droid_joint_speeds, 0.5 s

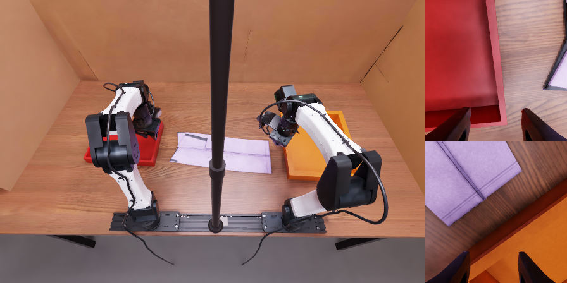R joints 10 81 68 -66 6 -44, 272 -222 161, 19 -7 -98, 78 -59 20, 36. L joints 7 101 78 -69 0 17, 311 287 112, -3 -1 -100, -18 -98 1, 38. Camera -190 30 845, 55 0 -84, 1 -100 0

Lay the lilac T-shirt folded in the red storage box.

[-0.46, 0.17, 0.30, -0.32, -0.08, -0.22, 0.60, -0.27, 0.01, -0.21, 0.21, 0.01, -0.08, 0.58]
